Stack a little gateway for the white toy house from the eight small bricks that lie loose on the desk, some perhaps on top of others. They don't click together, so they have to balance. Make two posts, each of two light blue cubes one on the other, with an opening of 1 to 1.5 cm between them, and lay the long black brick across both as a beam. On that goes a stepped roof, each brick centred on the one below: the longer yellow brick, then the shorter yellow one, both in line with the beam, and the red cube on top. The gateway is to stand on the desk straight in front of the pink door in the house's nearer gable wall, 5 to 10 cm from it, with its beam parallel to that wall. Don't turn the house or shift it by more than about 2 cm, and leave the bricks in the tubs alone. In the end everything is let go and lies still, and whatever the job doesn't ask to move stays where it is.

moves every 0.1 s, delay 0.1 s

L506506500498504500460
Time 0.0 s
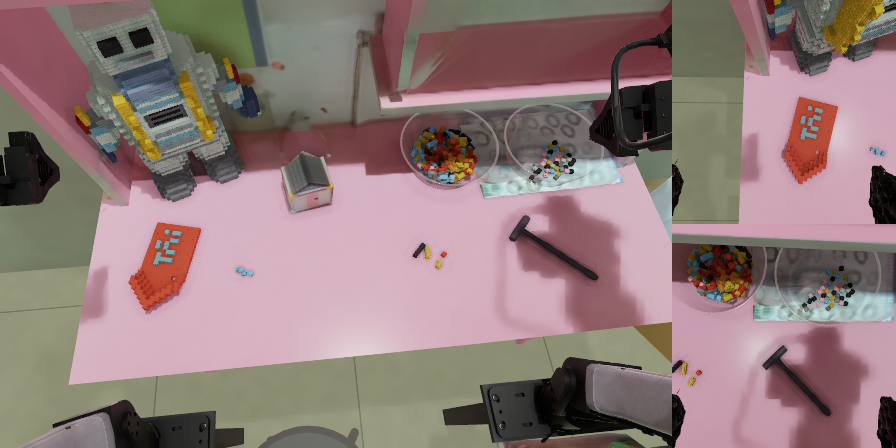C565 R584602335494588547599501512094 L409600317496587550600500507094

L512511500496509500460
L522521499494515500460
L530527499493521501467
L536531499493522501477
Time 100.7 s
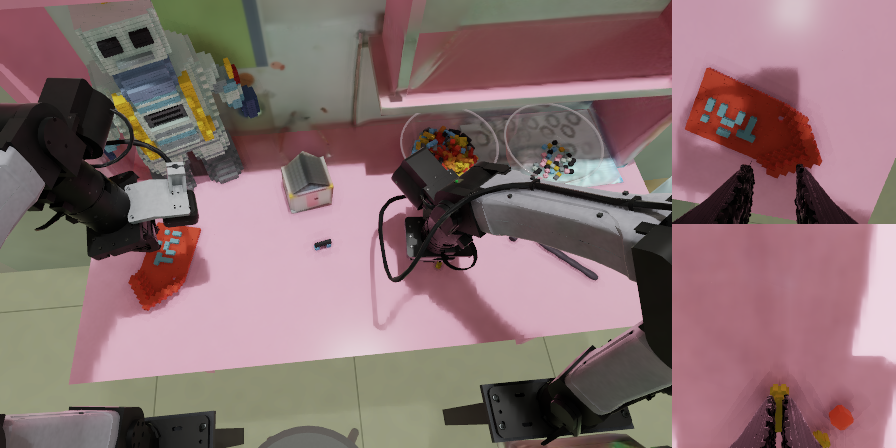C565 R537676325501599512600499501006 L432639314513599503527499404024

hold
R501492500
R501484499
R499480500500495500500
R497477501500490500500
R491473504501482501500
R485471506502477502500
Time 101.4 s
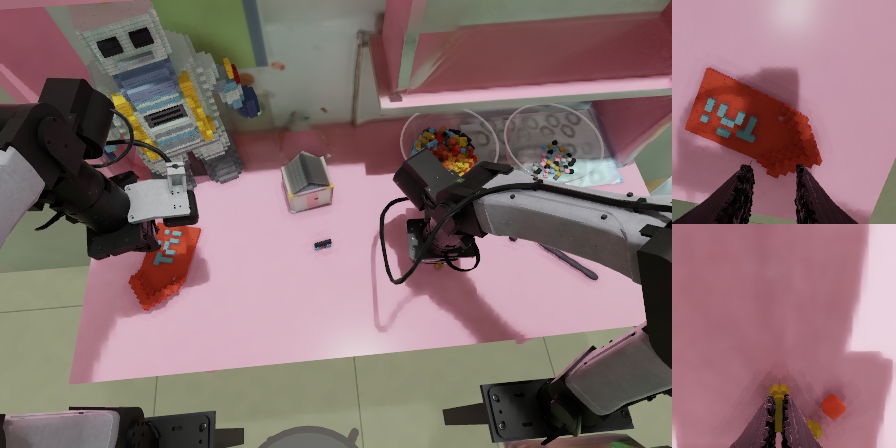C565 R538675324502599511600498506006 L432639314513599503527499404024

R479471507502473503500
R474472505501471503500
R471474504500470503500
R470477503499470503500
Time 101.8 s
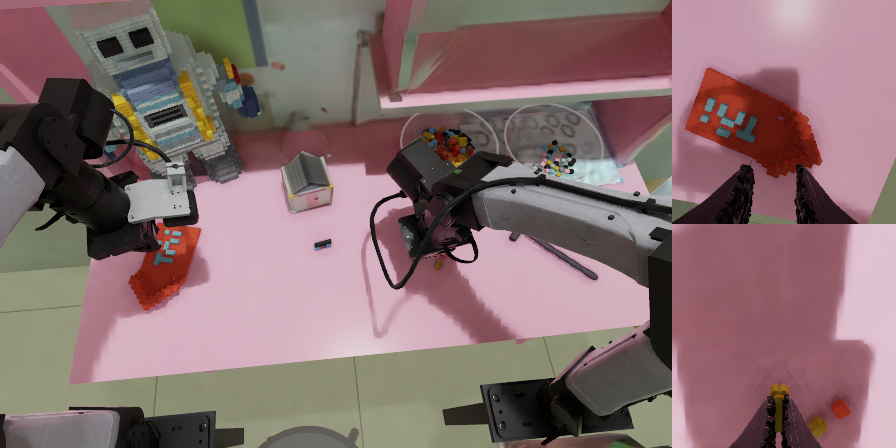C565 R534670326499599513596497529006 L432639314513599503527499404024

R470483501498470502500
R470488500497470501500
R470491499496470501500
R470491499496470502500
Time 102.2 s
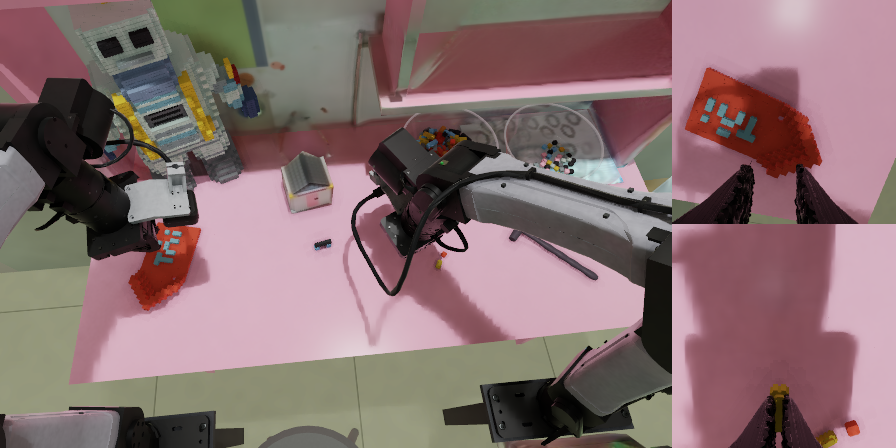C565 R526666327495599514584496554006 L432639314513599503527499404024

R469491500497470502500
R469491500497469502500
R468492499497469502500
R468492499496469502500
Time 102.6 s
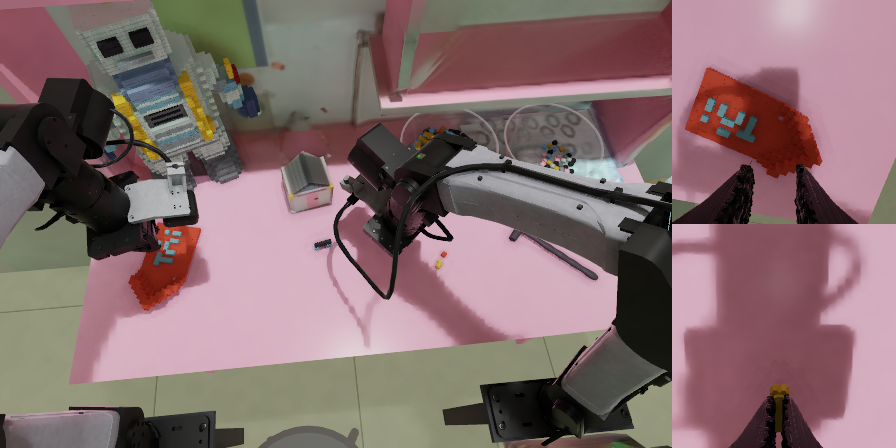C565 R518666328493599511566496575006 L432639314513599503527499404024

R469493499496469502500
R469493499496469502500
R469494498496469502500
R469495497496469502500
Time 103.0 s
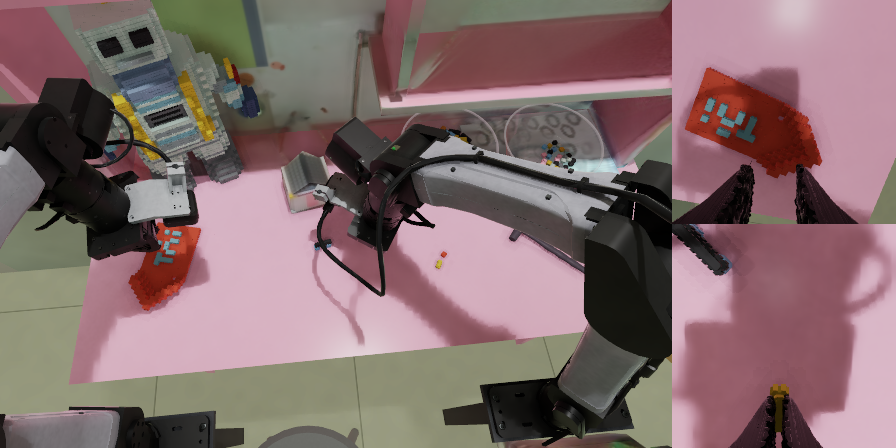C565 R510665329491599508542496591006 L432639314513599503527499404024

R469496496496470502500
R470497496496470502500
R471497496496471502500
R474497496496474502500
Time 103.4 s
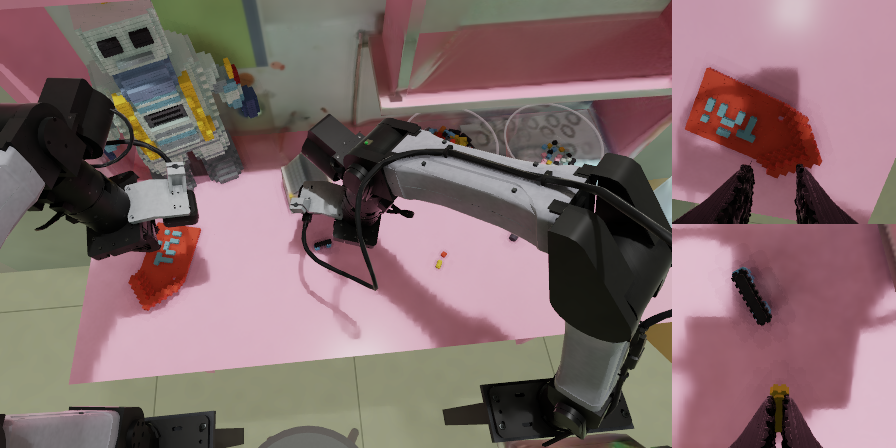C565 R502666329490599505515496599006 L432639314513599503527499404024

R477497495495477502500
R484497494495484501500
R486498494495485501500
R487498493495485501500
